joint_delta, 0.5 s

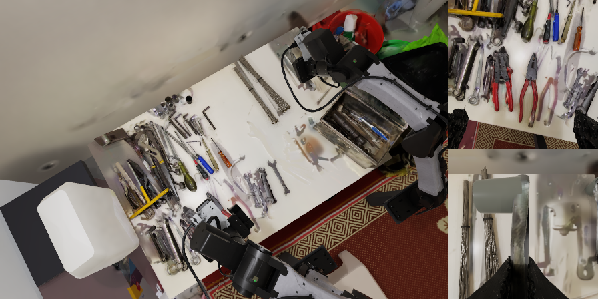R joints 15 135 132 -55 7 14, 565 -96 155, 53 2 -85, 0 -100 -3, 13. L joints 31 83 87 -71 8 19, 289 374 244, 40 7 -91, 17 -99 -1, 94. Camera 316 335 1032, 16 -10 -98, -53 -85 0

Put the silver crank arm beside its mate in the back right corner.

R386601521568451402487 L500500500500500500501
